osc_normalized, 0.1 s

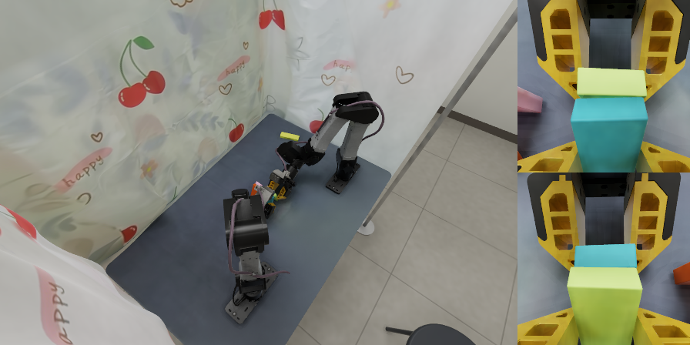R 162 -23 34, 0 86 -50, 100 -1 -1, 30. L 163 24 29, 0 -87 -50, -100 -1 1, 29. Camera -150 456 919, 39 -47 -79, -77 -64 0

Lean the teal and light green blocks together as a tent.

[0.002, 0.000, 0.006, 0.002, -0.003, 0.000, 0.51, 0.000, 0.000, 0.013, -0.008, -0.010, 0.002, 0.53]
